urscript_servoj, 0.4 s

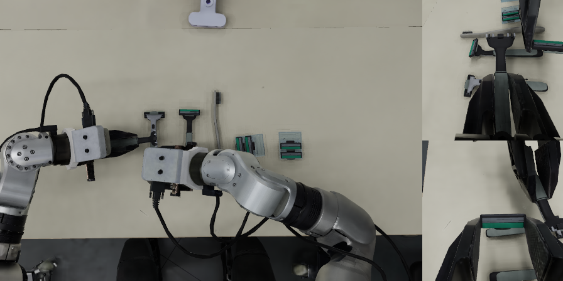R joints -58 -32 46 -20 33 57 29, 260 68 96, 12 76 -64, 99 -8 9, 38. L joints -34 51 -19 11 -22 1 -68, 305 106 87, 16 -86 -48, -98 -10 -15, 13. Camera 159 -31 852, 19 0 -98, -2 -100 0
servoj([-1.0078, -0.5555, 0.7986, -0.3559, 0.5787, 1.0005, 0.5014]) # right
rq_move(138) # right
servoj([-0.5889, 0.8857, -0.3265, 0.1918, -0.3814, 0.0196, -1.1955]) # left
rq_move(216) # left

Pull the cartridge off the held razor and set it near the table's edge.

servoj([-0.6852, -0.2261, 0.9007, -0.3155, 0.5040, 1.0332, 0.0392]) # right
rq_move(255) # right
servoj([-0.7063, 0.8956, -0.2963, 0.3976, -0.4028, -0.0586, -1.3324]) # left
rq_move(255) # left
